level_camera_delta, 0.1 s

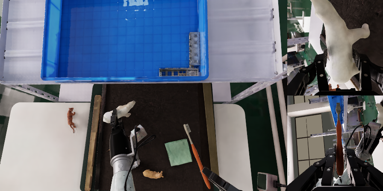R 118 553 -88, -78 -2 62, -10 99 -9, 13. L -198 791 106, -23 59 77, 25 80 -54, 48. Camera 895, -10 97 24, 99 10 0

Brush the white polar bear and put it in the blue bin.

R500500500500500500487 L505506499500500499455
